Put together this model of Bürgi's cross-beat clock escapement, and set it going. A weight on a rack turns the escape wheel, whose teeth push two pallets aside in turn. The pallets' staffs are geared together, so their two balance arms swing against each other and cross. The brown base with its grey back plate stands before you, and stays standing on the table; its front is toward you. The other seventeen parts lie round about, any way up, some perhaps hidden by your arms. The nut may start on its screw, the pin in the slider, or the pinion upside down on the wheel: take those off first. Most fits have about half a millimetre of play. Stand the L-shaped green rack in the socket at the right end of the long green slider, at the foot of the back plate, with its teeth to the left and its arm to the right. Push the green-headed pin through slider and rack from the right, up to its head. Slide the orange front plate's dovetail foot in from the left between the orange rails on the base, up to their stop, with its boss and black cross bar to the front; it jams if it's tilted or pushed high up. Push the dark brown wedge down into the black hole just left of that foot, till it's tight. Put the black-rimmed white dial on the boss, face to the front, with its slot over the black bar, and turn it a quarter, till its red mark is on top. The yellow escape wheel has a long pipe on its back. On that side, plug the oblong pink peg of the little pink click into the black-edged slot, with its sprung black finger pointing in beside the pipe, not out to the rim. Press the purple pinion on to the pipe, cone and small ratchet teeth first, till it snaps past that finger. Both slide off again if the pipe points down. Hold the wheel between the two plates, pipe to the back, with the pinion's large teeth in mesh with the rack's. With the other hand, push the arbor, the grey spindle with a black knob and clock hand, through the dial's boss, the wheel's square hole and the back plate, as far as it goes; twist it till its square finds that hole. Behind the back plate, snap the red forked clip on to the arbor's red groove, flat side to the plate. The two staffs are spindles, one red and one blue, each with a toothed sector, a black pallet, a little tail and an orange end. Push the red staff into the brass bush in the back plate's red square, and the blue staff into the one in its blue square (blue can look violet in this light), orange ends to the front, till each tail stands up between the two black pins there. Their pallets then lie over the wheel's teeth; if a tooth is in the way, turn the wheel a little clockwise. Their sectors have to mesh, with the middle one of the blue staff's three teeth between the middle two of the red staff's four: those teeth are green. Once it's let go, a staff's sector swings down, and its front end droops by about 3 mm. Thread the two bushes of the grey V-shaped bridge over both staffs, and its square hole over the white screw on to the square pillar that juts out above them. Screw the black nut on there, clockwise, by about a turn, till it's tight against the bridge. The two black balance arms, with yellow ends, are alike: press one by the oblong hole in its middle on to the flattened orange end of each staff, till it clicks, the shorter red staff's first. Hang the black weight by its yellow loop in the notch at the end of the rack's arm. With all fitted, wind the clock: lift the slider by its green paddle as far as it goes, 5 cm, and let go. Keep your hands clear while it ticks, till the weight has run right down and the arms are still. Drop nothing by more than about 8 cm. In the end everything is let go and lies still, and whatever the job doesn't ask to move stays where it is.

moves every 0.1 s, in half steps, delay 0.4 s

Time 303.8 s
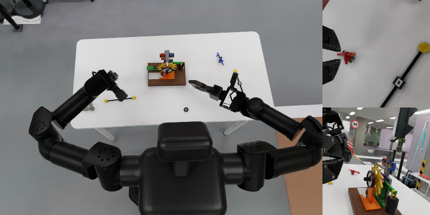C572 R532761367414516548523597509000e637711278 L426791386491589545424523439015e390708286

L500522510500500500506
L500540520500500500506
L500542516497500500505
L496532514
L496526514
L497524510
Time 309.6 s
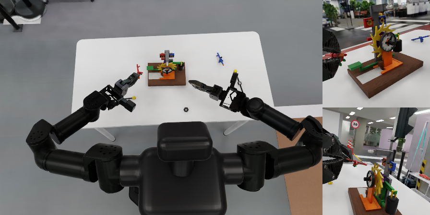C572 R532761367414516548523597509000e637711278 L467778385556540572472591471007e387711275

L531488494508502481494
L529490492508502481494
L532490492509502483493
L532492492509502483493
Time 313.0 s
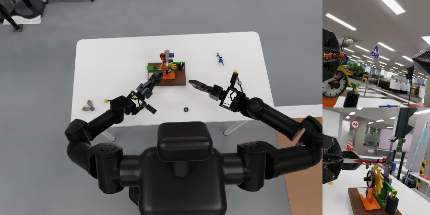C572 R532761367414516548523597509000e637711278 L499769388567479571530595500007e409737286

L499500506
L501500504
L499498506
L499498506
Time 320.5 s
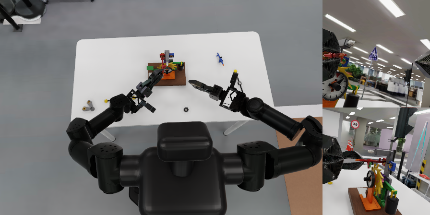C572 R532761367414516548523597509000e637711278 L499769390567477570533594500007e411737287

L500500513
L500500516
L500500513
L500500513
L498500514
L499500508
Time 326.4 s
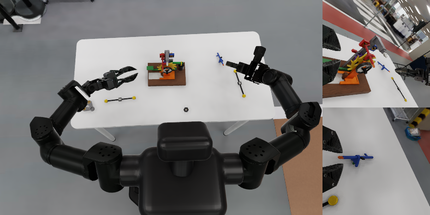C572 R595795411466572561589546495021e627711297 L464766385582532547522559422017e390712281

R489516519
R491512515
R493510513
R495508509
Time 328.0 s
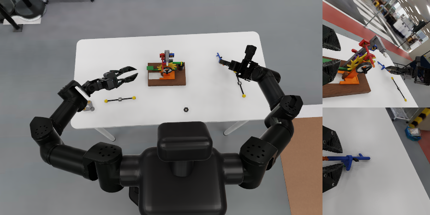C572 R589805419465571561588547496021e616717307 L464766385582532547522559422017e390712281

R503500500500500500493
R502502499500500500493
hold
hold
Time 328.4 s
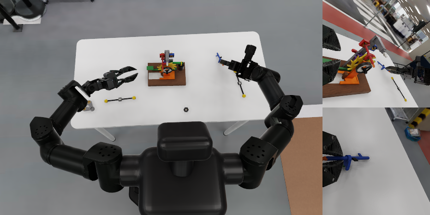C572 R589804420465571562588547496008e616717307 L464766385582532547522559422017e390712281

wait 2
R500478500
R500458500
R478436492503504510493
R455430482505506519493
R448454470505506522493
R448474467504506525493
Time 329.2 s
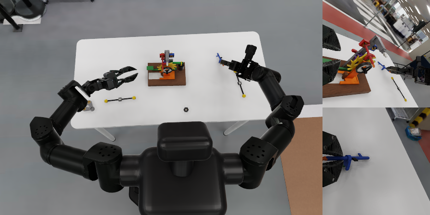C572 R589801419465571561589546496008e618716304 L464766385582532547522559422017e390712281

R449486464503504523493
R451488467503504520493
R455486472503506520493
R458488472502506519493
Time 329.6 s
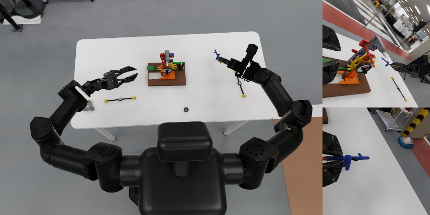C572 R579790415458563566580560494008e625715298 L464766385582532547522559422017e390712281

R454486470503504520493
R448482470505504522493
R451484470502506522493
R451486470502506522493
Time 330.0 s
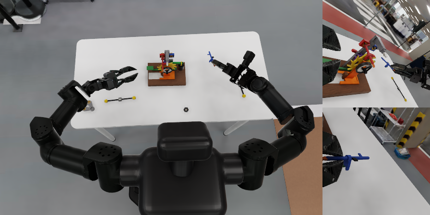C572 R570787409452554569570571492008e628717291 L464766385582532547522559422017e390712281

R453486473503504520493
R455488472502504519493
R451484473503506520493
R444480468503506523493
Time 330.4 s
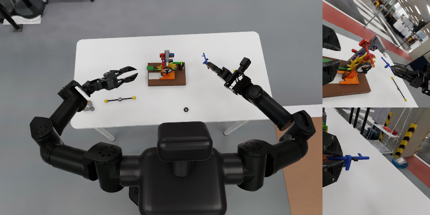C572 R560783404448544573557581492008e629720286 L464766385582532547522559422017e390712281

R444484468503504523493
R451486473503504520493
R452486474503504520493
R448482472502504522493
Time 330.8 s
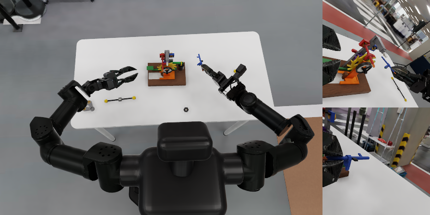C572 R551780399445534576545589492008e629723282 L464766385582532547522559422017e390712281

R445482469502506522493
R442480469504506525493
R445484469503504523493
R452488474500504520493
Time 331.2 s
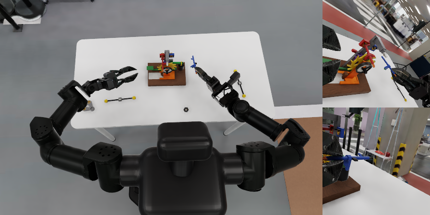C572 R541777394444524579531595493008e627727279 L464766385582532547522559422017e390712281

R452484474502504522493
R447482471503504523493
R444484468503506523493
R441482467503506523493
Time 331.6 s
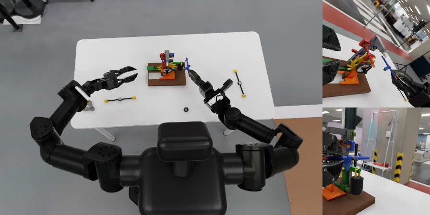C572 R532773388444514582516598495008e623734276 L464766385582532547522559422017e390712281

R432486475503506526493
R426488487504506528493
R443504512501502517493
R463514534
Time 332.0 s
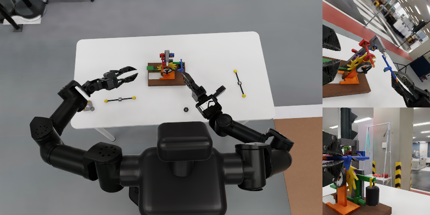C572 R522769383447502585501600498008e616741274 L464766385582532547522559422017e390712281

R486506531
R493496513
R497498502
hold
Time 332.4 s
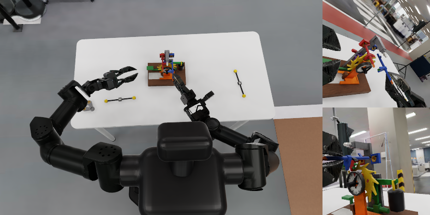C572 R511770384449495586489599499008e607748274 L464766385582532547522559422017e390712281

hold
R498498507
R500498513498500504493
R500498513
R502498509
R499498506
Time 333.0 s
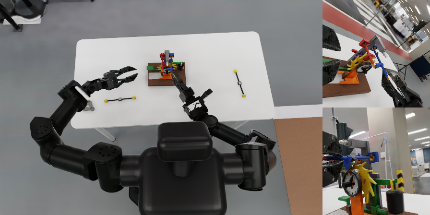C572 R510770386449495586488599499008e605748276 L464766385582532547522559422017e390712281

R499498506
R499496506
R502498506
R502498506
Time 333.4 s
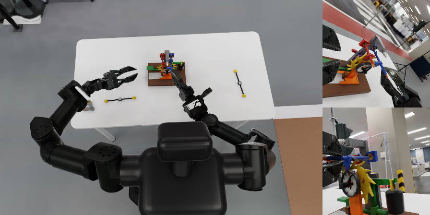C572 R510770387449495586487599498008e605748277 L464766385582532547522559422017e390712281

R501498507
R499498506
R499498506
R501498507
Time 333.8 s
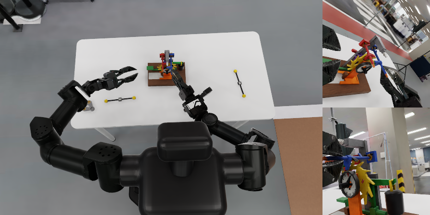C572 R510770388449495586487599498008e604748277 L464766385582532547522559422017e390712281

R501498507
R500500503
hold
hold
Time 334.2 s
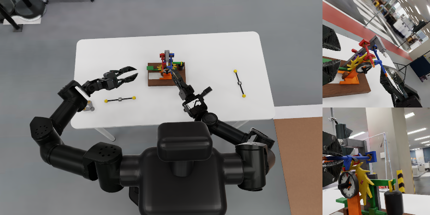C572 R510770389449494586487599499008e604748277 L464766385582532547522559422017e390712281

R499500506
R499502511
R499502511
R499500508
R499500506
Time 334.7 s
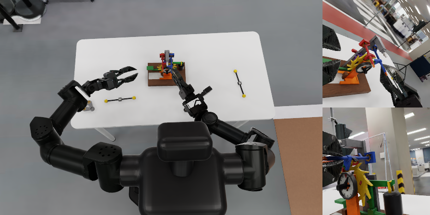C572 R510769390449494586487599499008e604748278 L464766385582532547522559422017e390712281

R499500506
R499500506
hold
hold
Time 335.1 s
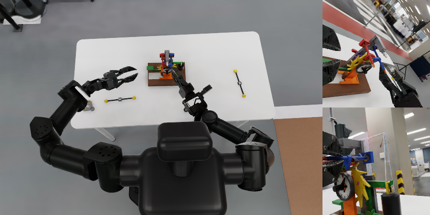C572 R510770391449494586487599499008e603748279 L464766385582532547522559422017e390712281

hold
hold
R500500500500500510494
R500500500501500517494
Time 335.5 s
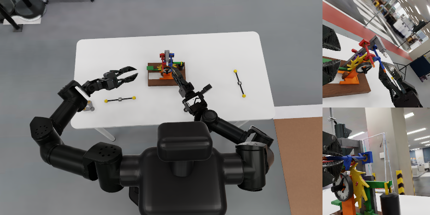C572 R510770392449494586487599499008e603749279 L464766385582532547522559422017e390712281

R500502500500500520494
R500502500499500521494
R500500500500500520493
R499500498499502518494
R499502498499502511493
hold
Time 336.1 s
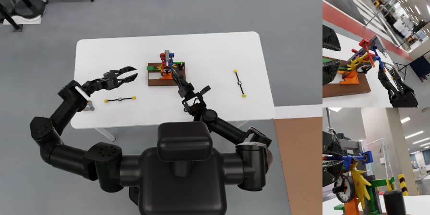C572 R510769392450487586473596498008e601750279 L464766385582532547522559422017e390712281

hold
hold
hold
R498500504
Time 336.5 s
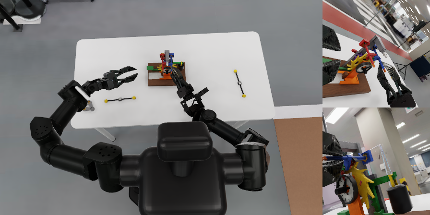C572 R510769392452483586465594499008e599751278 L464766385582532547522559422017e390712281

R497500510
R499500508
hold
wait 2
R498500501500500500514
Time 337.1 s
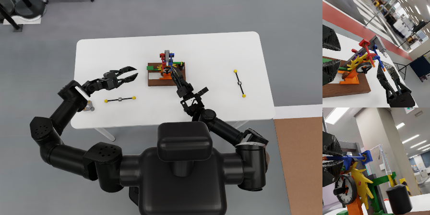C572 R510769393452483586464593499008e598751279 L464766385582532547522559422017e390712281

R498500501500500500511
R498502501500500500508
R500504500
hold
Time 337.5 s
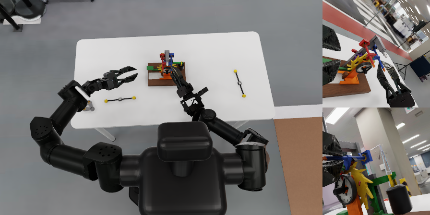C572 R510770393452483586464593499009e598751279 L464766385582532547522559422017e390712281

hold
hold
hold
R511502479 L479510489496504511522
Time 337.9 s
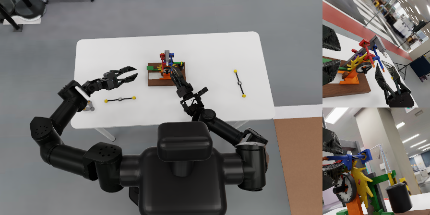C572 R510770393452483586465593498017e598751279 L464766385582532547522559422017e390712281

R523506459 L457520475495506522522
R532514447 L446516476494506525516
R536512446500500497500 L453516476493506523506
R543496438503492488500 L455516479495506522500
R551482432504484479500 L456516476493506521500
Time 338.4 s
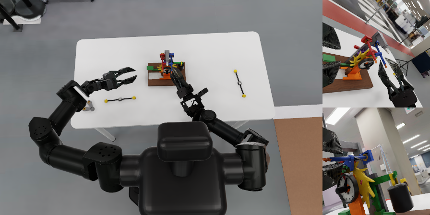C572 R511770389452483586464593498017e601750276 L460769382580539544516558420033e389710280

R558472431506480475500 L458514479493504521500
R557470430506478472500 L462512481495504519500
R555472437506478469500 L462512481495506519500
R549474443508478471500 L455516479495506522500
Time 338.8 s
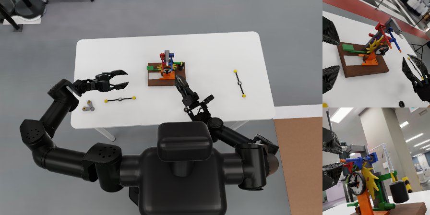C572 R519769377446485583470596498017e613744270 L450773376575555538502555416038e386705277

R537480460507480477500 L455516479495506522500
R529486472505484481500 L458514479493506521500
R522486480504488482500 L460512481495504519500
R519486482503488485500 L461512483495504519500
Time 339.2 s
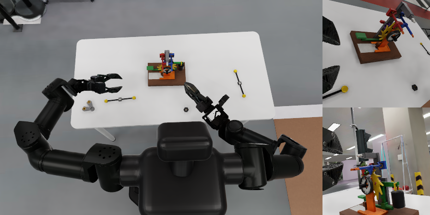C572 R529763364431493572489599499017e630728266 L441777371566568532491550414038e384702274

R516486485504488486500 L458514479493506521500
R517488489505488483500 L455514479495506522500
R514488489505488483500 L454514480495506522500
R514488492506488485500 L460512481495506519500
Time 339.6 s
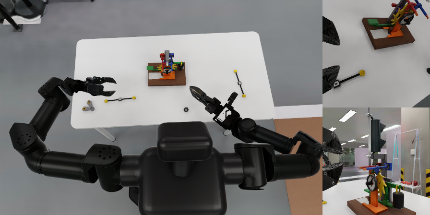C572 R533761358424501565501600501017e637716266 L432781366556579526480543412038e383699272

R512490493504488486500 L461512483495504519500
R512492499504488486500 L460514481495504519500
R513492500505488483500 L458514479493506521500
R512492503506488482500 L454518477492506522500
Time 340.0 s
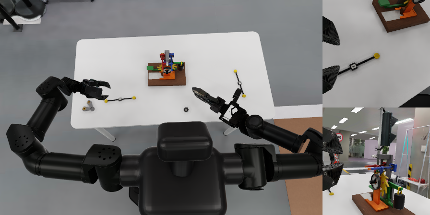C572 R536759356419507558511599504017e640708267 L423784361544588519470535411038e383697271

R510492503506492488500 L457516481495506519500
R505494503 L461514483495506519500
L461514480495506519500
L460514478495506519500
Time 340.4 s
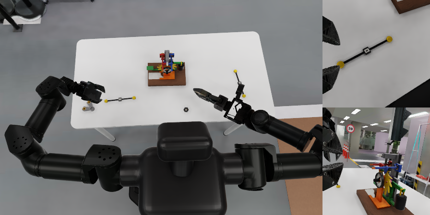C572 R537758355415515550521597508017e641703268 L413788356531594513461524411038e382696270

L452518474492504522500
L452520474491506525500
L452520474493506523500
L455520475492506522500
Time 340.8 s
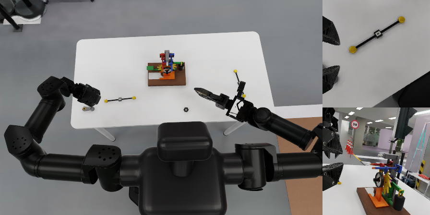C572 R538758355415516550523597509017e642702268 L404791351517598508455515412038e382696269

L474512483496504514500
L496504495
hold
hold
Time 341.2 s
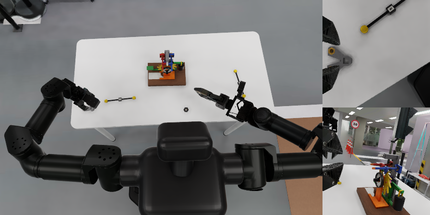C572 R538758355415516549523597509017e642701268 L393795346499600501450500414038e382696269

hold
hold
L504524502499500498500
L505544503496500498500
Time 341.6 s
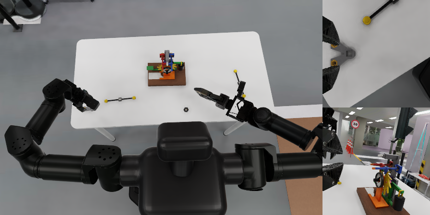C572 R538758355415516549523597509017e642701268 L393796345498600501449500414038e382696269

L506544501
L501534502
L500528500
L502524499
L500520500
L498518501
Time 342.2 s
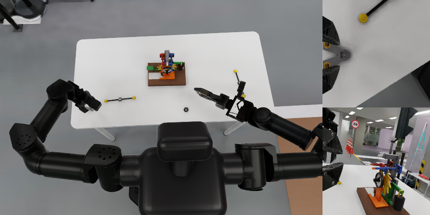C572 R538758355415516549523597509017e642701268 L394804346499600500449499414038e383699272

L500514500
L501512502
L501514502
L500516500
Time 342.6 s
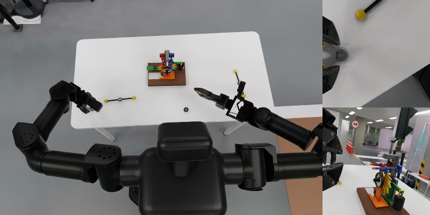C572 R538758355415516549523597509017e642701268 L394808346499600499449499414038e384701273

L500510500
hold
hold
hold
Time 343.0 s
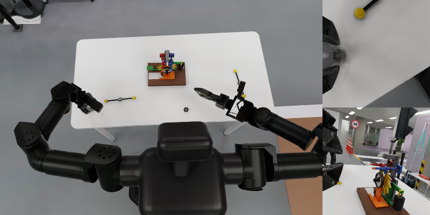C572 R538758355415516549523597509017e642701268 L394810346499600499449499414038e384702274

L500500500500498500461
L500500500500498500461
L502500499499500498472
L502500499499500498475
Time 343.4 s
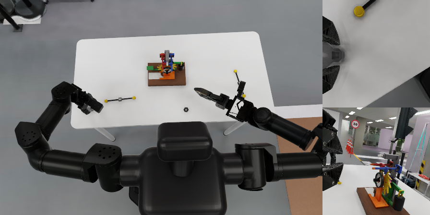C572 R538758355415516549523597509017e642701268 L394811346499600499449499414038e385703274

L500500500500500500475
L500500500500500500475
hold
hold
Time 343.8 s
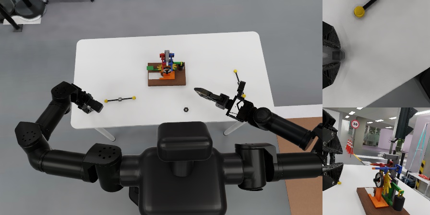C572 R538758355415516549523597509017e642701268 L394811346499600499449499414026e385702274

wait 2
L500480500
L500460500
L521442514505492496490
L543436522508486494490
L563454525510482490490
L571472526512478486490
L562482520509480488490
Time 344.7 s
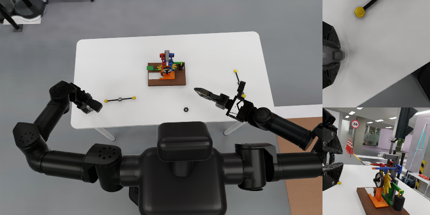C572 R538758355415516549523597509017e642701268 L395805346500600499452499412026e384700273

L547486514505484491490
L559482520509482485490
L571478523511476481490
L574476523511474479490
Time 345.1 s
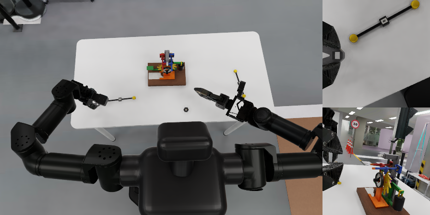C572 R538758355415516549523597509017e642701268 L408798350508600505466508406026e383698270

L574476523511474479490
L572476520511474479490
L573476519511476479490
L568476518511476479490
